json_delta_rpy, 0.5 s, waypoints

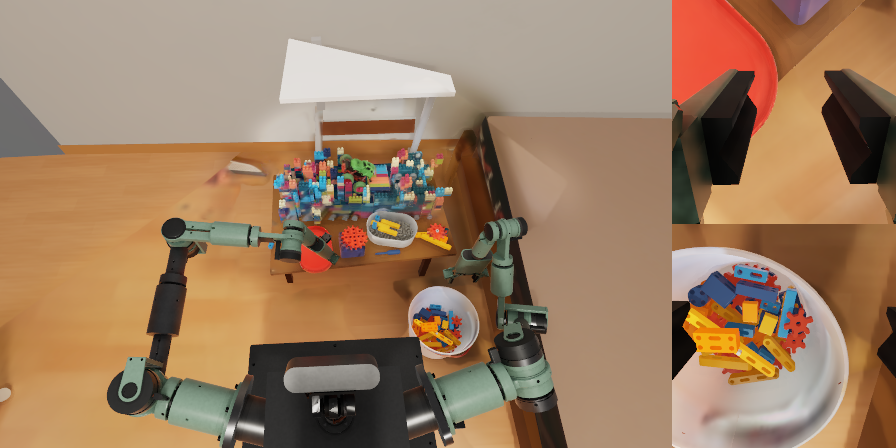R 403 -463 4, -2 1 -100, 0 -100 -1, 75. L 474 12 114, 22 -24 -95, -63 -77 5, 32. Camera -130 -16 1263, 54 0 -84, -5 -100 -2

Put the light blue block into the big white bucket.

{"right": {"position": {"x": -0.1, "y": 0.3, "z": -0.1}, "rotation": {"roll": 0.0, "pitch": 0.0, "yaw": 0.1}}, "left": {"position": {"x": 84.5, "y": 181.5, "z": -2.9}, "rotation": {"roll": 6.6, "pitch": 3.0, "yaw": 22.2}, "grip": 0.45}}
